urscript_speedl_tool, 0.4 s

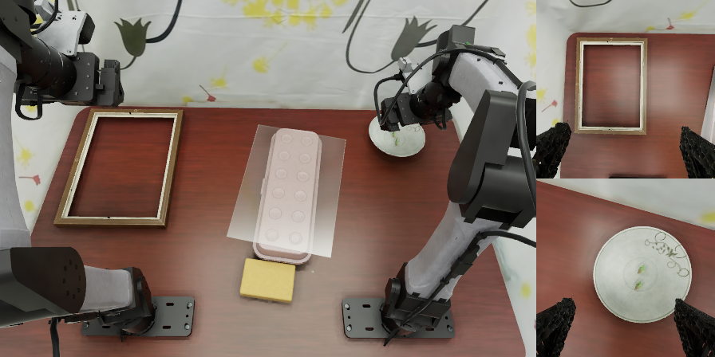R 299 636 515, -12 94 31, 97 5 24, 88. L -276 428 399, 2 89 46, 100 0 -3, 94. Camera 732, 0 86 50, 100 -1 0

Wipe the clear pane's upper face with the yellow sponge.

speedl(in_tool([0.003, -0.040, 0.019, 0.15, 0.56, -0.77]), a=5) # right
rq_move(12) # right
speedl(in_tool([0.000, 0.000, 0.000, 0.00, 0.00, 0.00]), a=5) # left
rq_move(0) # left
